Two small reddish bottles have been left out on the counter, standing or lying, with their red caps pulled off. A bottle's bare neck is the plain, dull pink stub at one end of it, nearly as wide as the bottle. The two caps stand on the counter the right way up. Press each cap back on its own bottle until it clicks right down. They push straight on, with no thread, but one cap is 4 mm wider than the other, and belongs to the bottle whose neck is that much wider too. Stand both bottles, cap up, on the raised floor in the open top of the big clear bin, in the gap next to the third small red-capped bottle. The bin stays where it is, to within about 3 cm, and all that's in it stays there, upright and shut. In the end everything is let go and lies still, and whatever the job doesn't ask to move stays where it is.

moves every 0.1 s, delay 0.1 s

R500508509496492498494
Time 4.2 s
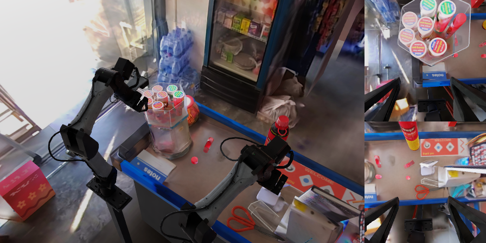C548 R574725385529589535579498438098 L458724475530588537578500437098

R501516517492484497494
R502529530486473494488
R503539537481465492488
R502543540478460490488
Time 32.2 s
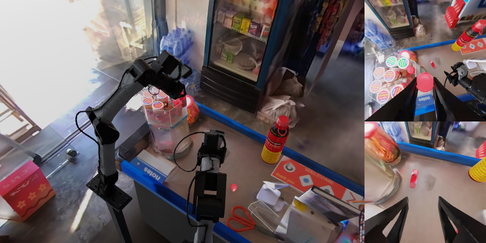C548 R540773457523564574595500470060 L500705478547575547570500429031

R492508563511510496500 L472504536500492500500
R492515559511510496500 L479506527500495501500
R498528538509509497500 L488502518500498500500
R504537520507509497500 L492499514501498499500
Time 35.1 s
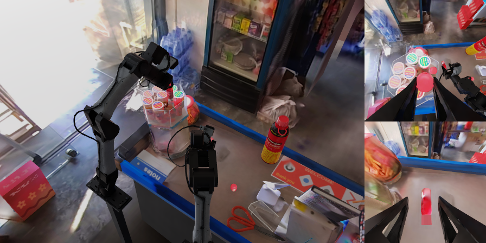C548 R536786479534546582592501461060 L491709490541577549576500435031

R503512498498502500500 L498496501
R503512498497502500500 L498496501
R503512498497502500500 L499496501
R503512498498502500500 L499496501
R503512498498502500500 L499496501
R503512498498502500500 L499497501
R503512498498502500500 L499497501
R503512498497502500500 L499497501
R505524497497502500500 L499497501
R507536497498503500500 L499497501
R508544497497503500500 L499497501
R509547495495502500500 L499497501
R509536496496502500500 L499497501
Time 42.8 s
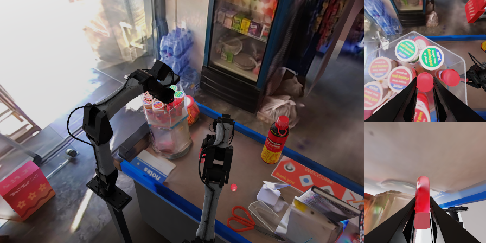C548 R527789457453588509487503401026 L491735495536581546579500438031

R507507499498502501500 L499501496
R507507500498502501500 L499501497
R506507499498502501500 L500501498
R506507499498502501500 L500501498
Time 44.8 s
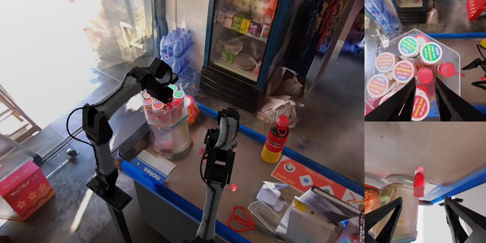C548 R532774454453588508486502401085 L489727492534583544579500439038

R524454464521481488500 L528466484502506498516
R525443458526477485500 L545491470502510498516
R525450451528475481500 L553514458500513501508
R525463445527473478500 L552520457499512501500
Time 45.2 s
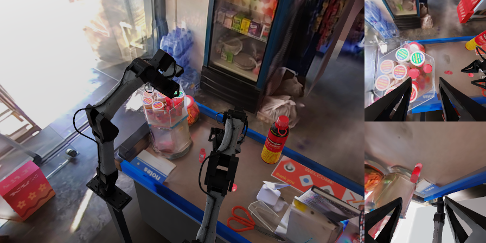C548 R537759442460589522506527404085 L500718482542581541571499430054

R523481437523472476500 L548523457499511502500
R522491435521472475500 L546521457500510501500
R518497434518472472500 L546525457501510501500
R515499434517471471500 L546530458501510501500
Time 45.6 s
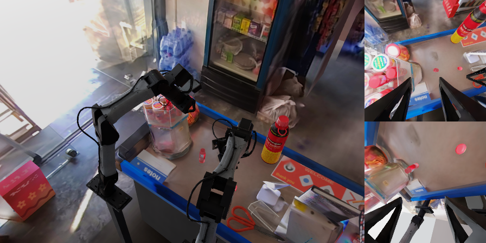C548 R542754420474589536537544418085 L517724466548581534559498419054

R510500435515471468500 L544536459500510502500
R508501435514471467500 L543541460500511503500
R506508437512471464500 L543550462500511504500
R505514440510472463500 L543556463500512505500
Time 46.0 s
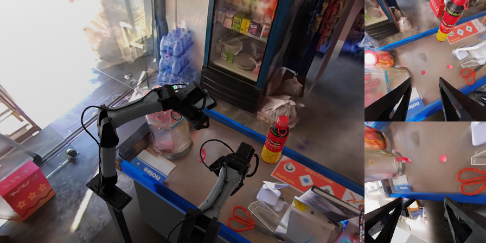C548 R542754398491587548570540441085 L531732451554580527547498412054

R504522447505474464500 L540560464500512505500
R504525454503476465500 L538561464501512505500
R505522466500480471500 L537562463501513505500
R504518475499484477500 L537563462501514505500
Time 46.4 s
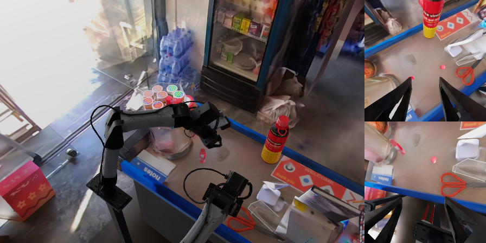C548 R541761381509582556591515462085 L544748438557580520535498407054

R504512484498489483500 L536564461501514505500
R504510488498492488500 L535565460501515505500
R505506491499495492500 L533567462501516505500
R505505493499497494500 L530570463501517505500
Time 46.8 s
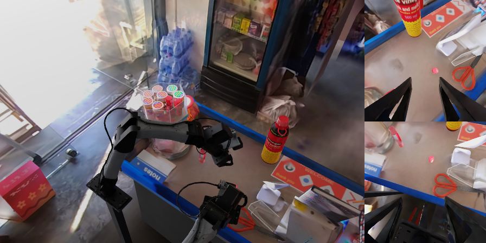C548 R541764377516581557596502471085 L557764427559580513523499403054

R502503496499498497500 L519570474501516505500
R501501498 L509569482501515505500
R501501499 L501557490501512505500
R501501499 L499547493501510504500
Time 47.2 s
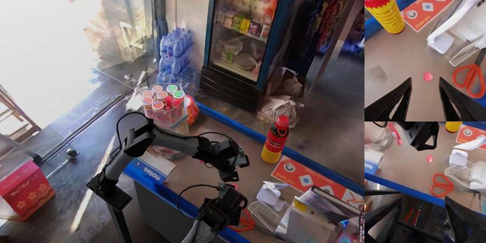C548 R542764377517580557596499473085 L562780421560580507512499401054

R501501499 L499533494501508504500
R501501499 L499526495501506504500
R501501499 L499523496501505503500
R501501498 L499522497501504503500
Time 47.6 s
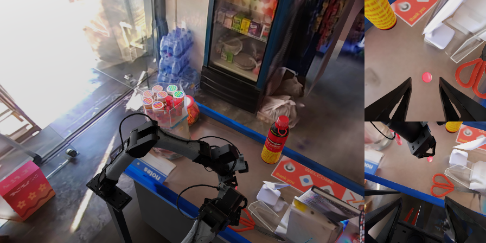C548 R542764377517580557596499473085 L562785420559580504507500400054

R501501498 L498523497501503503500
L498523497501503503500
L498522497500503504500
L498521497500503504500
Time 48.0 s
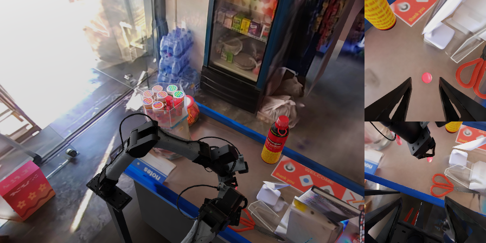C548 R542764376517580557596498473085 L562786420560580504507500400054

L498520497501503504500
L499519497501503503500
L499519497501503503500
L498519498501503503500
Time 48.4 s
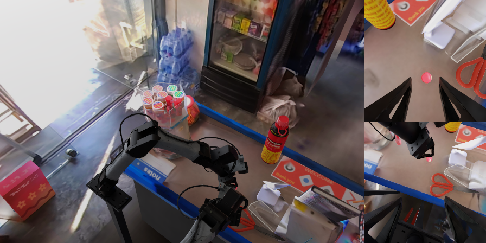C548 R542764376517581557596498473085 L562786420560580503506500400054

L498519498501503503500
L498519497501503503500
L499519497501503503500
L499518497500503503500
L499518498501503503500
L499518497501503503500
L499518497501502503500
L499518498500502503500
L499518498500502503500
L499518498501502503500
L499518498501502503500
L499518498500502503500
L499518498501502503500
L499518497501502503500
L499518497500502503500
L499518498500502503500
L499518498501502503500
L499518497501502503500
L499518498500502503500
L500530498501502503500
L500542496501502503500
L498551496500502504500
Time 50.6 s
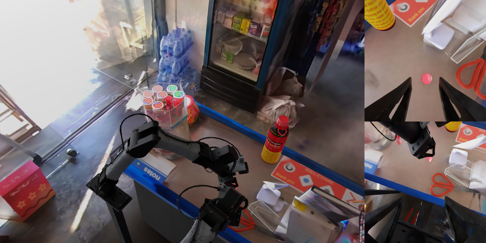C548 R542764376517581557596499473085 L563787420561579503506500400054

L495554496500502506500
L496544497500502505500
L497534497501502504500
L497527497501502503500
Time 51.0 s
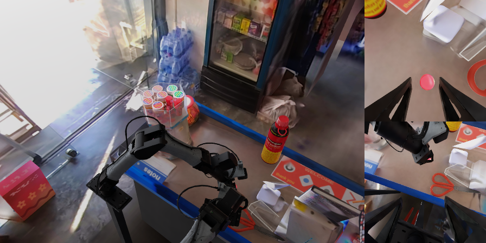C548 R542764376517581557596499473085 L563798420559580503506500400054

L497524497501502503500
L496523497500502504494
L496522496500502504494
L497521497501502503488
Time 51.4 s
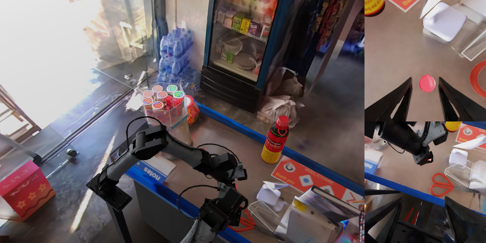C548 R542764376517581557596499473085 L563799420559580503506500400049

L497520497501502503488
L497520497500502503488
L496520497500502504488
L496520497501502504488
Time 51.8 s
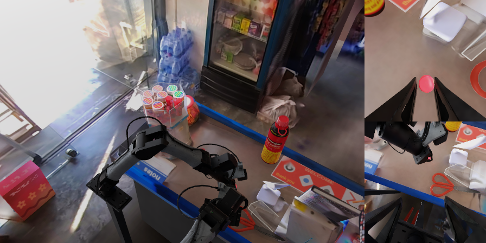C548 R542764376517581557596499473085 L563799420560580503506500400030

L496520496501502503488
L496520497500502503488
L496520497500502504494
L496520497501502504494
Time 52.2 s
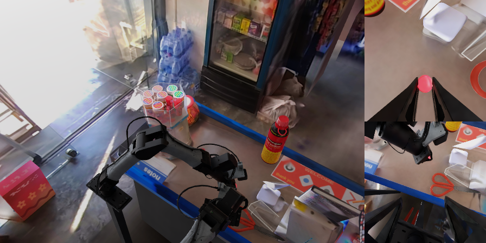C548 R542764376517581557596499473085 L563799420560580503506500400028

L496507496500502504494
L496494497500502504504
L491472500501501503500
L488450504
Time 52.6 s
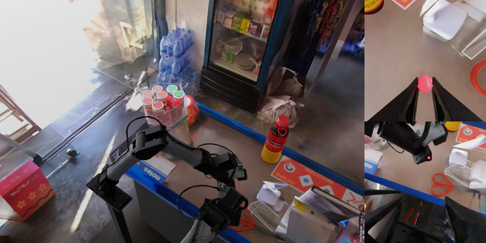C548 R542764376517581557596499473085 L561799420556583503506500400028

L482437513501498497500
L478431521501495493500
L467439530501492494500
L457455534501491498500
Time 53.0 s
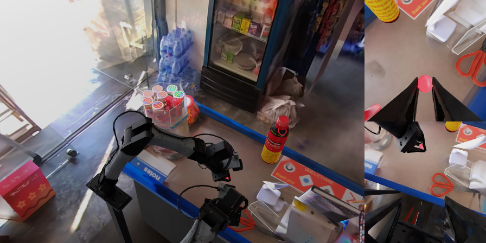C548 R542764376517581557596499473085 L554781423556582505509500400028

L454463533501491500500
L455464532500491500500
L456461531501491499500
L456459531501491498500
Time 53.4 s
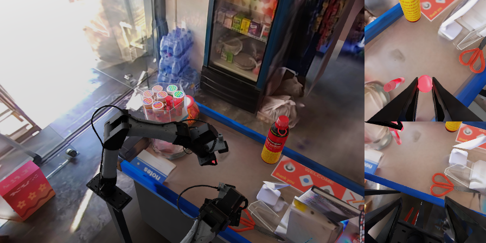C548 R542764376517581557596499473085 L536765435555583511520500402028

L458469534501491499500
L460479537501490499500
L476507530501492500500
L491528522500494501500
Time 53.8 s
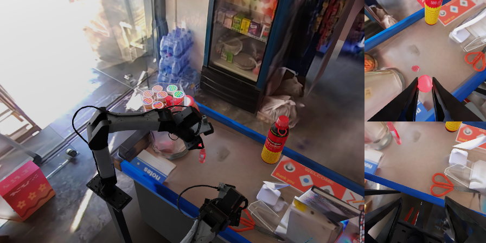C548 R542764376517581557596499473085 L523755447556581520534500406028

L501534513500497502500
L501531510500498503500
L501525507500499504500
L501520505500499503500
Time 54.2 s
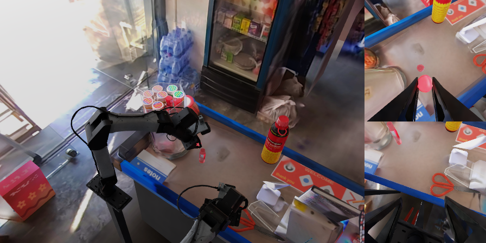C548 R542764376517581557596499473085 L523762450555581521536500407028

L502516505
L501515504
L501515504499500503500
L501515504499500503500
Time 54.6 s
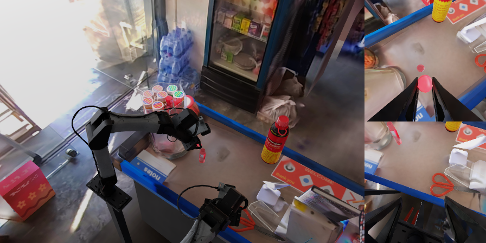C548 R542764376517581557596499473085 L523762450556580521536500407028

L501514504
L501513504
L501512504
L501512503
L501512503
L501512503
L501512503
L501512503
L501512502
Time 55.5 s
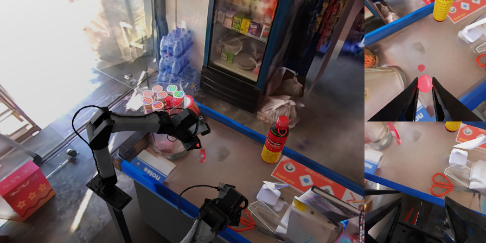C548 R542764376517581557596499473085 L523763451555581521537500407028

L501510501
L501507501
L501504501
L501504501
